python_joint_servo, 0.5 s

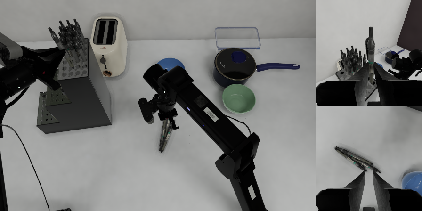R joints 39 128 133 -85 -1 -70, 360 -7 117, 8 13 -99, 94 32 11, 15. L joints 10 78 103 -42 46 10, 368 234 445, 76 -60 -23, -61 -79 6, 10. Camera 0 0 902, 44 1 -90, 0 -100 -1
right.servo_j([0.683, 2.235, 2.320, -1.482, -0.011, -1.217])
right.gripper.move(0.015)
left.servo_j([0.167, 1.364, 1.801, -0.735, 0.809, 0.176])
left.gripper.move(0.010)

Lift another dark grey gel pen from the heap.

right.servo_j([0.689, 2.424, 2.476, -1.598, 0.026, -1.430])
left.servo_j([0.253, 1.441, 1.806, -0.711, 0.905, 0.292])
left.gripper.move(0.000)
